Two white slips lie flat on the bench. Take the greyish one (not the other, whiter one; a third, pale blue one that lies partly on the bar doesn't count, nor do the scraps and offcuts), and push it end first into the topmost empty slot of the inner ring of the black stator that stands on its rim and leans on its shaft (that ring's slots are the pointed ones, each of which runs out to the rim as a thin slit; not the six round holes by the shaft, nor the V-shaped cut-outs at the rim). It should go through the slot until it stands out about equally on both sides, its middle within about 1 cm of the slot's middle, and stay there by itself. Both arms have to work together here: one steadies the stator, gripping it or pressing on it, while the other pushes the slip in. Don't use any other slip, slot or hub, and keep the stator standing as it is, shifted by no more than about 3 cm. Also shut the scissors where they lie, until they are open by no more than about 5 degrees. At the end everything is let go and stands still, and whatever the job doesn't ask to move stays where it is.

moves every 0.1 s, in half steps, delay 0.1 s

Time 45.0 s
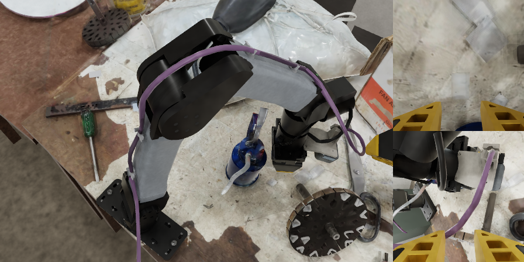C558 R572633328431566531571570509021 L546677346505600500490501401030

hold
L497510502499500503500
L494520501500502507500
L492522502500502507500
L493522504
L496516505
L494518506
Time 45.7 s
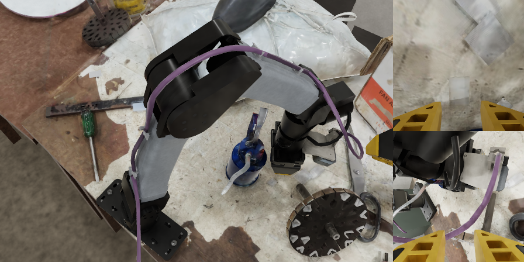C558 R572633328431566531571570509021 L545680346503600499489500401030

L492518502
L492516502
L493514504
L492516502
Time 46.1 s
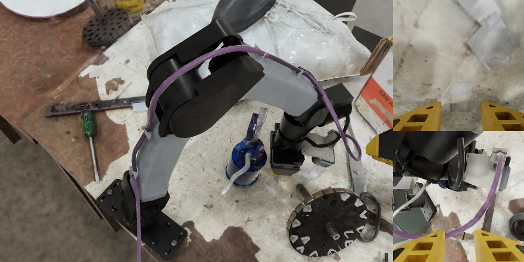C558 R572633328431566531571570509021 L546682346503600500489500401030

L492518502
L491516501
L492510502
L492506502
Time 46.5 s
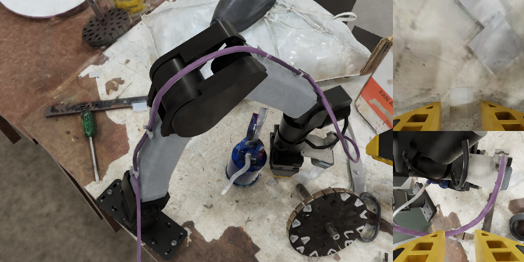C558 R572633328431566531571570509021 L546684346503600500489500401030

L491506501
L489506502
L489506502
L489506502
L489506502
L489506502
L489506502
L489506502
L489506502
L489506502
L489506502502500503495
L489506502500500504495
L489506502502500503495
L489506502502500503495
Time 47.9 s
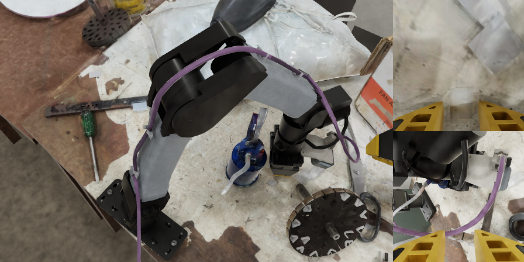C558 R572634328431566531571570509021 L546684346503600500488500401026

L491506501502500503495
L489506502502500503495
L489506502500500504495
L489506502500500504495
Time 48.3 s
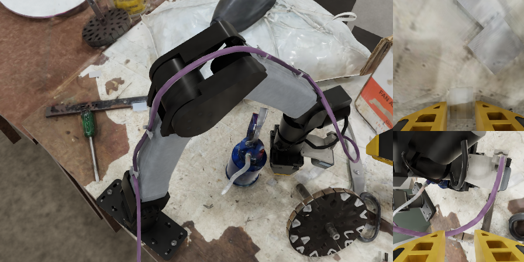C558 R572634328432566531571570509021 L546684346503600500488500401020

L491506501500498504495
L491506501501498502495
L491506501501498502495
L494494501500498504508
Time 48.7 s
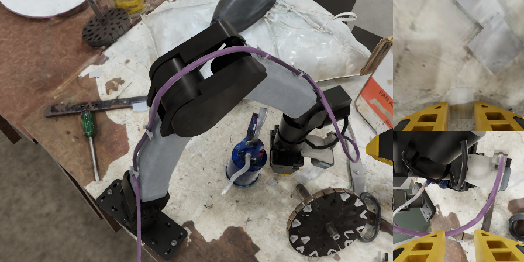C558 R572634328432566531571570509021 L546684346503600500488500401018

L496484500
R498500501 L500466500503500501500
R497502502499500503500 L501450497502502499500
R491502505499500506500 L506428494506508491500
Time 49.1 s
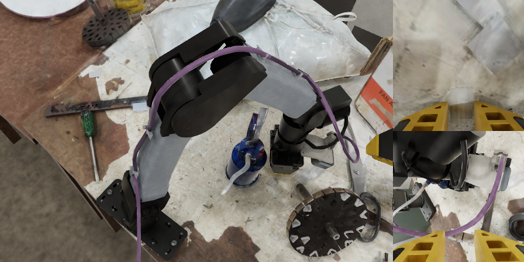C558 R572634328432566531571570509021 L545684346503600499488500401018

R486504508498500508500 L509408492508514483500
R481504512497498511500 L518390491514522470500
R476504515498500515500 L517386485517528463500
R474502516499500517500 L511398479517532463500
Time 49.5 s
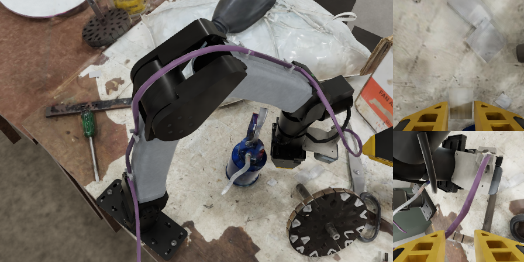C558 R571635329430566529570571508021 L546675347511599503483505402018

R473500517500500519500 L513406475516536462500
R472498515500500519500 L518410475516538457500
R473500517500500519500 L523408476516538453500
R472500515500502519500 L525404475516538450500
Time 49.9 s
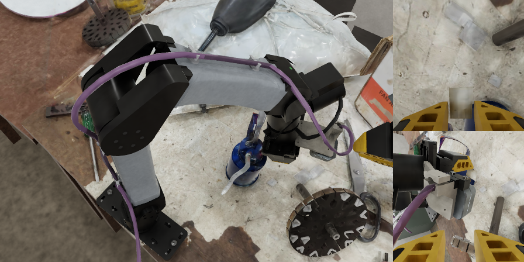C558 R568637331427562527566574509021 L544664345525596508471516406018

R470500516498502520500 L526402477518538449500
R467504515500502519500 L526406477516538450500
R465510512497502518500 L525412480514534454500
R466512509498502515500 L526420484512530458500
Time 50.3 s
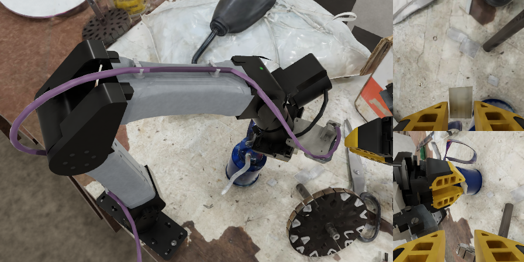C558 R564637334424559527563577510021 L544655342543590509459528413018

R474512504497502514500 L524436490508522467500
R476512503496502512500 L523450491506514475500
R478514502496502509500 L521458492504510479500
R474516500495502510500 L519460493503506482500
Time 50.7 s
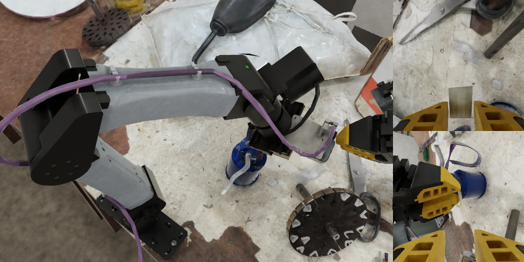C558 R561638335422557527561578510021 L545651341551586507455534418018

R474516500495502510500 L519460493503506482500
R475512501496502509500 L518460496503504482500
R477510500499504510500 L517462497501504483500
R478510499499502510500 L514472496502504487500
